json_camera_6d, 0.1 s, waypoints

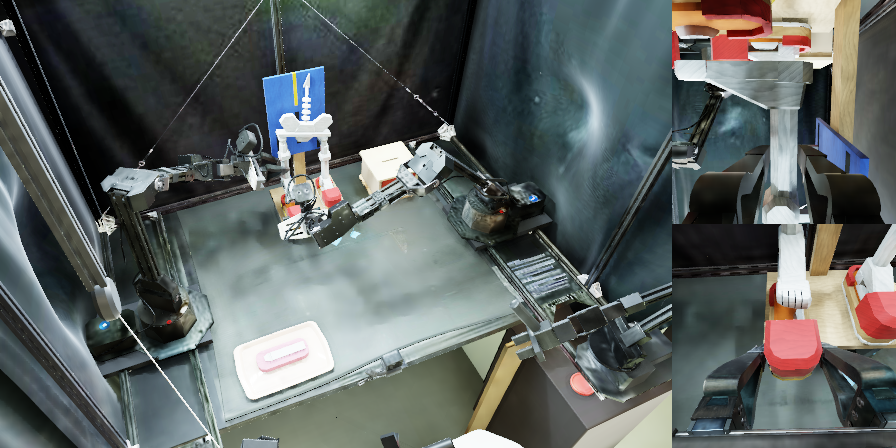R -104 -17 1429, -30 -23 92, 94 -26 24, 50. L -143 -158 1430, 91 -11 39, -36 -68 64, 18. Camera 1153, 0 -68 -73
{"right": {"position": [-0.104, -0.017, 1.429], "rotation": [-0.181, -0.939, -0.294, 0.936, -0.256, 0.241], "gripper": 0.050}, "left": {"position": [-0.143, -0.158, 1.430], "rotation": [-0.198, 0.728, 0.656, -0.356, -0.677, 0.644], "gripper": 0.018}}

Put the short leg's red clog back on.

{"right": {"position": [-0.103, -0.018, 1.430], "rotation": [-0.180, -0.937, -0.298, 0.934, -0.258, 0.246], "gripper": 0.030}, "left": {"position": [-0.144, -0.145, 1.441], "rotation": [-0.201, 0.727, 0.656, -0.357, -0.678, 0.642], "gripper": 0.000}}
